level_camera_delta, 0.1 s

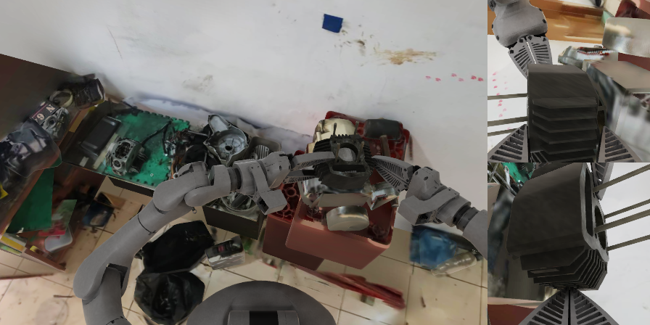R 337 880 470, -55 35 76, 0 -91 42, 0. L 194 875 453, 91 30 30, -28 95 -9, 75. Camera 1296, -1 88 47, 100 1 0

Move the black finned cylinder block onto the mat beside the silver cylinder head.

R495476499504499501500 L503467498501500497459
